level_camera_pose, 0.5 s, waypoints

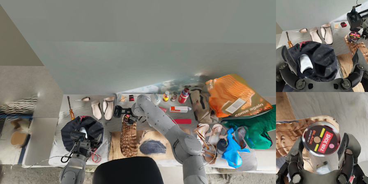R -51 1223 434, -33 94 4, 15 1 99, 80. L -256 1073 310, 17 25 95, 99 -1 -17, 126. Camera 1281, 0 89 45, 100 0 0
R487806359467594504515501599080 L436768327517525595599499483126

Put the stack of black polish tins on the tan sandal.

R487806359467594505514500599105
